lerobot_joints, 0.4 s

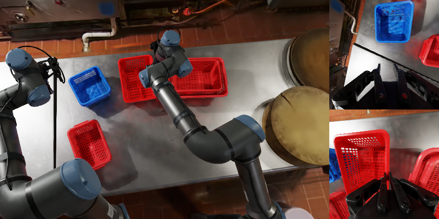R joints -62 -142 -51 -73 102 17, 772 12 87, -4 21 -98, 17 -96 -22, 11. L joints -62 -110 -86 -66 90 87, 646 499 213, 13 8 -99, -86 -49 -15, 42. Camera 161 25 1255, 34 -5 -94, -2 -100 4
{"right_j1.pos": -62.5, "right_j2.pos": -141.8, "right_j3.pos": -51.3, "right_j4.pos": -73.2, "right_j5.pos": 102.1, "right_j6.pos": 17.2, "right_grip.pos": 12, "left_j1.pos": -62.1, "left_j2.pos": -110.0, "left_j3.pos": -85.7, "left_j4.pos": -65.5, "left_j5.pos": 90.4, "left_j6.pos": 87.3, "left_grip.pos": 48}

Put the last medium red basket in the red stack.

{"right_j1.pos": -62.5, "right_j2.pos": -138.6, "right_j3.pos": -45.3, "right_j4.pos": -81.6, "right_j5.pos": 101.8, "right_j6.pos": 21.0, "right_grip.pos": 1, "left_j1.pos": -62.1, "left_j2.pos": -110.0, "left_j3.pos": -85.7, "left_j4.pos": -65.5, "left_j5.pos": 90.4, "left_j6.pos": 87.3, "left_grip.pos": 48}
